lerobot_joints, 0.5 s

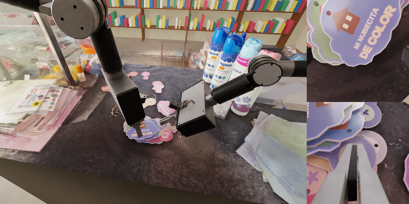R joints 22 72 -16 -100 120 34 -16, 458 30 32, 6 71 -70, 100 -7 1, 0. L joints -51 73 20 -112 -138 65 -25, 410 116 62, 1 -15 -99, -80 -59 8, 80. Torso joints 489. Base. Head 9 41. Camera 140 13 394, 74 12 -66, 16 -99 0
{"right_j1.pos": 22.0, "right_j2.pos": 72.0, "right_j3.pos": -15.8, "right_j4.pos": -99.9, "right_j5.pos": 120.2, "right_j6.pos": 34.0, "right_j7.pos": -15.5, "right_grip.pos": 0, "left_j1.pos": -51.5, "left_j2.pos": 72.9, "left_j3.pos": 20.0, "left_j4.pos": -111.7, "left_j5.pos": -137.6, "left_j6.pos": 65.3, "left_j7.pos": -24.8, "left_grip.pos": 98, "t1.pos": 488.7, "forward.pos": 0.0, "left.pos": 0.0, "turn_left.pos": 0.0, "pan.pos": 9.1, "tilt.pos": 41.3}

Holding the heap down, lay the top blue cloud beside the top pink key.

{"right_j1.pos": 21.9, "right_j2.pos": 72.0, "right_j3.pos": -15.8, "right_j4.pos": -99.9, "right_j5.pos": 120.2, "right_j6.pos": 33.9, "right_j7.pos": -15.5, "right_grip.pos": 0, "left_j1.pos": -49.0, "left_j2.pos": 72.6, "left_j3.pos": 21.2, "left_j4.pos": -113.0, "left_j5.pos": -135.7, "left_j6.pos": 62.2, "left_j7.pos": -23.5, "left_grip.pos": 98, "t1.pos": 488.7, "forward.pos": 0.0, "left.pos": 0.0, "turn_left.pos": 0.0, "pan.pos": 9.1, "tilt.pos": 41.3}
